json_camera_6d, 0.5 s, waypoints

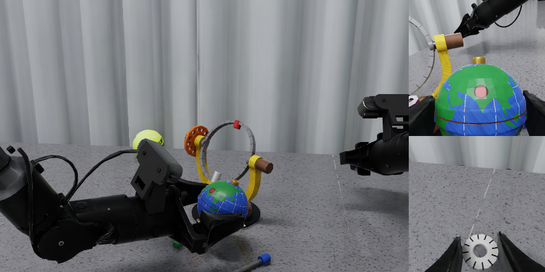R 283 46 878, -17 18 97, 99 -1 17, 29. L 21 99 690, 86 -4 51, 48 43 -77, 73. Camera 391, 0 -95 -32
{"right": {"position": [0.283, 0.046, 0.878], "rotation": [-0.039, -0.984, 0.172, 0.985, -0.009, 0.169], "gripper": 0.029}, "left": {"position": [0.021, 0.099, 0.690], "rotation": [0.183, -0.904, -0.387, 0.477, 0.426, -0.769], "gripper": 0.073}}

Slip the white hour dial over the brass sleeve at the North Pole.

{"right": {"position": [0.139, 0.016, 0.734], "rotation": [0.000, -0.997, 0.079, 0.811, 0.046, 0.583], "gripper": 0.000}, "left": {"position": [0.021, 0.099, 0.691], "rotation": [0.183, -0.904, -0.387, 0.477, 0.426, -0.769], "gripper": 0.033}}
